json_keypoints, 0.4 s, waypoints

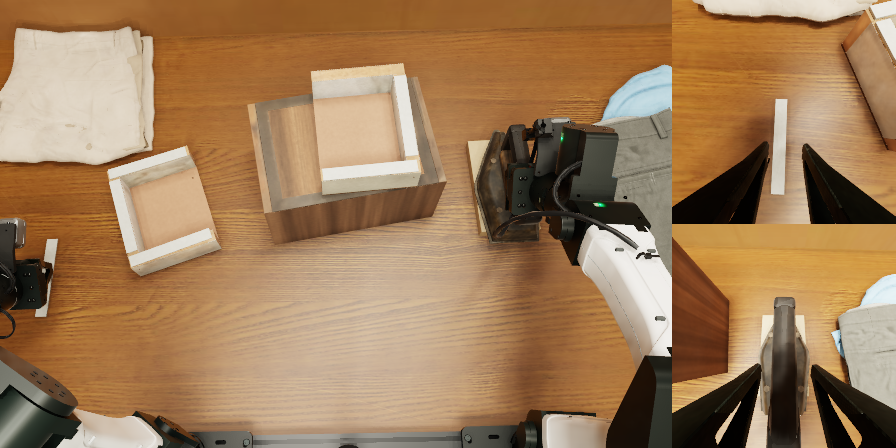R 387 -267 129, 63 1 -78, 3 -100 1, 54. L 277 494 54, 55 -1 -84, 1 -100 2, 36. Camera 27 23 907, 35 0 -94, -2 -100 -1
{"right": {"points": [312.4, -268.8, 222.3, 386.4, -230.0, 128.4, 388.5, -304.4, 128.9]}, "left": {"points": [211.4, 495.3, 154.8, 277.5, 466.1, 54.9, 276.7, 522.4, 53.8]}}

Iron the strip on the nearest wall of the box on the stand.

{"right": {"points": [315.6, -268.4, 210.6, 389.3, -228.0, 116.9, 392.0, -303.8, 117.1]}, "left": {"points": [211.4, 495.4, 154.8, 277.6, 466.6, 55.0, 276.8, 522.1, 53.9]}}
